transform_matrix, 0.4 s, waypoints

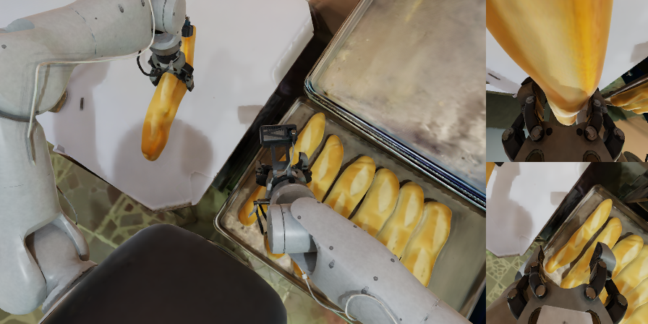R 398 19 180, 50 38 -78, 61 -79 0, 93. L 449 368 103, -13 -4 -99, 31 -95 0, 77. Camera 208 -10 890, 20 13 -97, 56 -83 0
right matrix: 0.611 0.613 0.501 0.398 0.477 -0.790 0.385 0.019 0.632 0.004 -0.775 0.180; gripper: 0.093
left matrix: 0.941 0.310 -0.134 0.449 0.307 -0.951 -0.039 0.368 -0.139 -0.005 -0.990 0.103; gripper: 0.077

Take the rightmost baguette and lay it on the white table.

right matrix: 0.689 0.480 0.544 0.401 0.375 -0.877 0.300 -0.148 0.621 -0.003 -0.784 0.150
left matrix: 0.986 0.050 -0.161 0.408 0.051 -0.999 0.002 0.508 -0.161 -0.010 -0.987 0.093; gripper: 0.072
